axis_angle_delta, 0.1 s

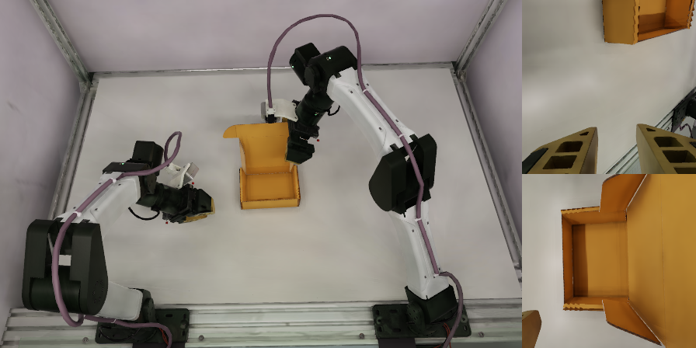R 377 -27 158, -15 44 -89, 99 1 -16, 92. L 235 165 89, 1 -70 -72, 1 -72 70, 23. Camera -141 21 943, 49 2 -87, -1 -100 -3

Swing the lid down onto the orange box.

right position: -0.3 0.1 -1.2; rotation: -0.33 0.94 -0.01 2.8; gripper: 9.3
left position: 0.0 0.0 -0.2; rotation: -0.99 0.09 0.11 1.1; gripper: 2.4
